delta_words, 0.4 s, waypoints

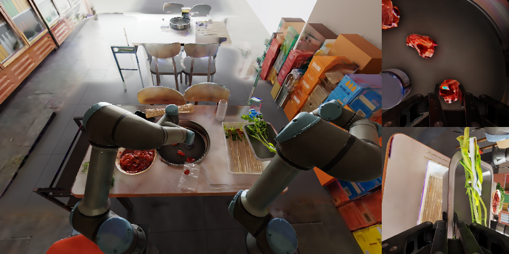R 488 791 581, -67 74 -10, -73 -67 -11, 11. L -92 1019 727, 0 100 0, -100 0 5, 36. Camera 1036, 2 76 65, 100 -2 0

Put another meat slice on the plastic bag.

R right 0 close 11 L up 34 near 5 close 36
